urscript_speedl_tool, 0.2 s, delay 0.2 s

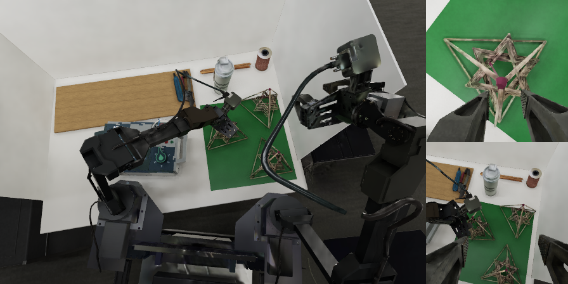R 212 425 244, -24 70 68, 94 0 34, 68. L 46 848 348, 24 94 25, 72 -1 -69, 31. Camera 995, 1 95 31, 100 -1 0

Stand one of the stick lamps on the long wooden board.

speedl(in_tool([0.000, 0.000, 0.000, 0.00, 0.00, 0.00]), a=5) # right
rq_move(0) # right
speedl(in_tool([0.001, 0.000, 0.000, 0.01, 0.00, -0.02]), a=5) # left
rq_move(222) # left
